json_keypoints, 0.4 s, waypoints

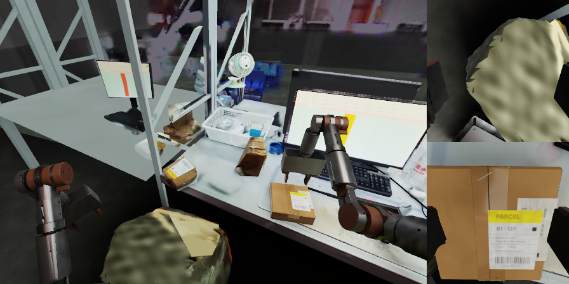R 768 -341 117, 9 -1 -100, -18 -98 -1, 72. L 587 443 109, 31 -1 -95, 61 -76 21, 72. Base. Camera 146 1 721, 83 0 -55, 0 -100 -1
{"right": {"points": [757.5, -339.8, 236.2, 776.2, -295.9, 116.9, 759.5, -386.1, 116.4]}, "left": {"points": [549.8, 444.5, 222.5, 615.2, 407.8, 118.1, 559.0, 478.1, 98.9]}, "base": [0.0, 0.0, 0.000]}

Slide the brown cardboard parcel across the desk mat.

{"right": {"points": [795.0, -355.7, 209.6, 825.1, -313.9, 91.9, 808.5, -404.2, 91.4]}, "left": {"points": [549.8, 444.6, 222.5, 615.1, 408.0, 118.1, 559.0, 478.3, 98.8]}}
